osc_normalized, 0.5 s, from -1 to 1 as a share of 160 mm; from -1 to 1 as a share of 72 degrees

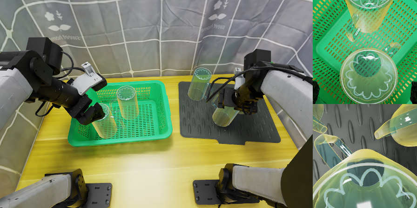R 268 -292 107, 32 -8 -94, -23 -97 1, 75. L 229 187 171, 30 -31 -90, -72 -69 0, 94. Camera -67 3 592, 59 -3 -81, -3 -100 2

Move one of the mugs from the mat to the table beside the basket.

[-0.081, 0.040, 0.115, -0.007, 0.003, 0.014, -0.39, -0.001, -0.001, 0.002, -0.005, 0.001, -0.002, -1.00]
